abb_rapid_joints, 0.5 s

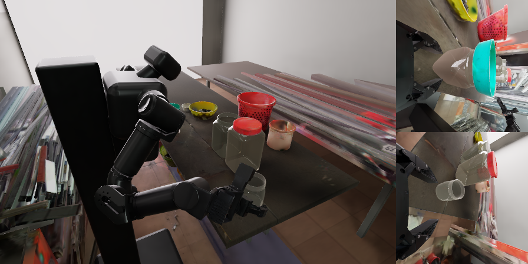R joints 35 -7 -58 -138 -5 40 74, 265 -436 139, 75 31 -58, 38 -92 -1, 103. L joints 37 48 29 -67 34 -32 -84, 222 480 27, 44 -75 -50, -86 -51 -1, 80. Camera -174 -873 762, 38 78 -50, 90 -43 1
T_ROB_R: MoveAbsJ [34.8,-7.2,-58.3,-138.4,-5.0,39.9,73.5], vmax, fine, tool0;
T_ROB_R: g_MoveTo 103.0;
T_ROB_L: MoveAbsJ [37.2,48.3,28.5,-67.0,34.1,-31.9,-83.7], vmax, fine, tool0;
T_ROB_L: g_MoveTo 80.2;

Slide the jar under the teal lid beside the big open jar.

T_ROB_L: MoveAbsJ [40.6,47.1,28.9,-74.5,32.4,-28.3,-78.0], vmax, fine, tool0;
T_ROB_L: g_MoveTo 79.9;
